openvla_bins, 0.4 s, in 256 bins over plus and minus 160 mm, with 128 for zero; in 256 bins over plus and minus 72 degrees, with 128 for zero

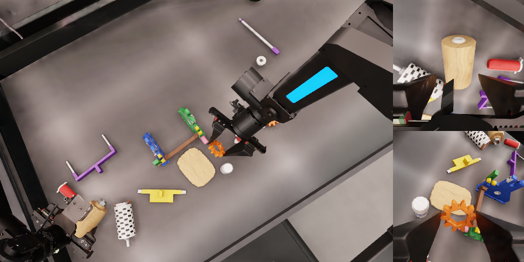R 56 43 644, -57 54 62, -78 -59 -20, 50. L -302 239 665, 16 -1 99, -81 -57 13, 71. Camera 767, -1 -19 -98

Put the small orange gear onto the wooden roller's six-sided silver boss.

128 129 128 128 128 128 23 130 126 139 127 129 130 216
